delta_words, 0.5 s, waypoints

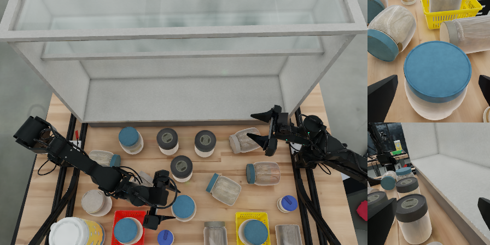R 220 867 380, -96 7 28, 29 18 94, 80. L -53 933 121, 81 57 -16, -19 0 -98, 80. Camera 1051, -2 91 41, 100 2 0

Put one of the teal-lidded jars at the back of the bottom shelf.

R tipaway 0 L right 31 down 12 near 6 tipright 1
